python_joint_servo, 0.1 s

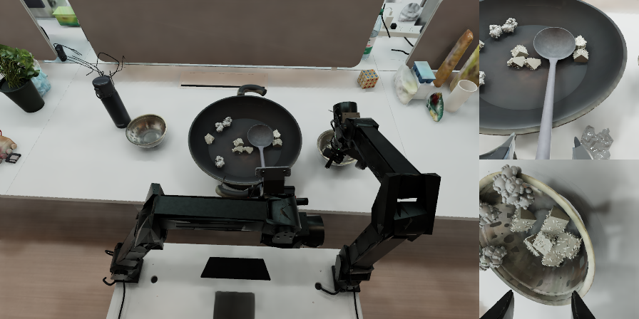R joints 3 90 67 -40 11 124, 381 -316 106, 42 -17 -89, -73 52 -45, 41. L joints -87 121 115 -86 -65 -92, 178 -83 216, 89 6 -45, 7 -100 -1, 41. Camera -178 -34 855, 56 4 -83, 4 -100 -2
right.servo_j([0.050, 1.569, 1.163, -0.694, 0.195, 2.160])
right.gripper.move(0.041)
left.servo_j([-1.517, 2.118, 2.003, -1.505, -1.130, -1.609])
left.gripper.move(0.041)

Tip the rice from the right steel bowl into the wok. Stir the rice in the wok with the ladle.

right.servo_j([0.049, 1.571, 1.164, -0.717, 0.209, 2.153])
right.gripper.move(0.042)
left.servo_j([-1.517, 2.109, 2.001, -1.517, -1.148, -1.599])
left.gripper.move(0.042)
